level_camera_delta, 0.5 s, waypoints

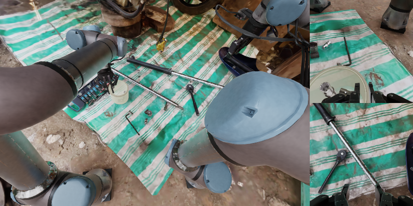R 418 441 487, 0 100 0, 84 0 54, 48. L -212 644 365, 18 77 -62, -92 -10 -39, 17. Camera 766, 6 91 42, 100 -7 0

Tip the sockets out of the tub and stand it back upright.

R500500500500500500501 L499479506501500501519
